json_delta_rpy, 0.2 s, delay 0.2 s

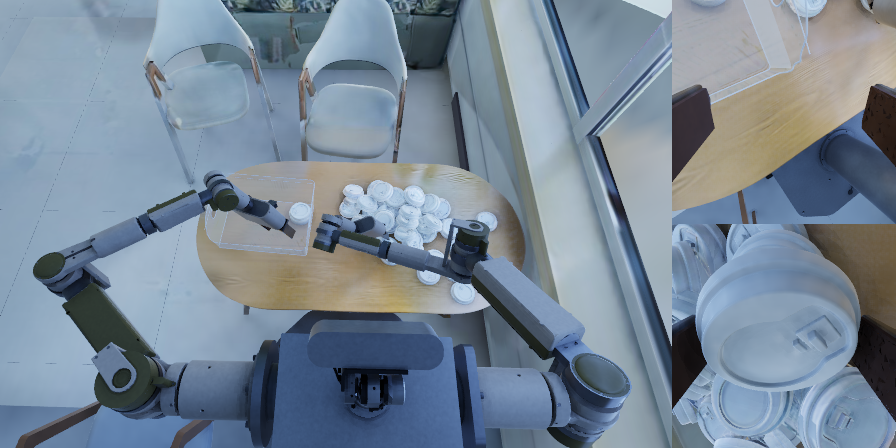R 493 -72 75, 17 -49 -86, -14 85 -51, 80. L 458 230 226, 0 -39 -92, -42 -84 35, 84. Camera -18 35 1268, 43 2 -90, 3 -100 -1

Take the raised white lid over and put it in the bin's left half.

{"right": {"position": {"x": -2.2, "y": 3.9, "z": 9.7}, "rotation": {"roll": 5.2, "pitch": 4.2, "yaw": 1.6}, "grip": 0.46}, "left": {"position": {"x": -0.6, "y": -9.5, "z": -1.7}, "rotation": {"roll": -2.6, "pitch": -1.6, "yaw": -3.8}}}
